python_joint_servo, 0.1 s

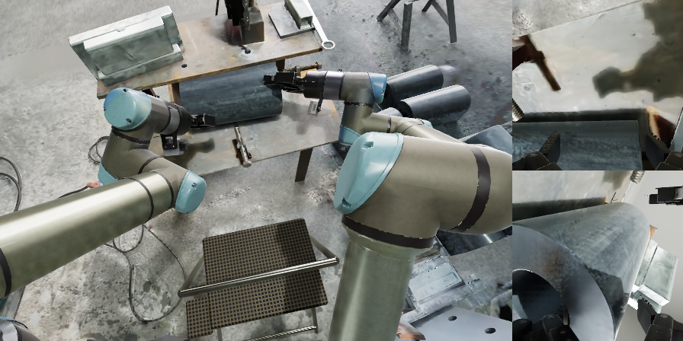R joints 83 -33 75 -165 -13 0, 805 -9 137, 23 95 -19, -49 28 83, 70. L joints 67 -69 116 -168 -85 -26, 653 195 107, 51 -11 -85, -4 99 -16, 87. Camera 206 -56 730, 44 9 -89, 9 -99 -5
right.servo_j([1.448, -0.575, 1.314, -2.872, -0.229, 0.008])
right.gripper.move(0.070)
left.servo_j([1.167, -1.209, 2.020, -2.938, -1.482, -0.457])
left.gripper.move(0.087)

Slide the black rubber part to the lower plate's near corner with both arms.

right.servo_j([1.449, -0.560, 1.295, -2.863, -0.233, 0.009])
right.gripper.move(0.071)
left.gripper.move(0.088)
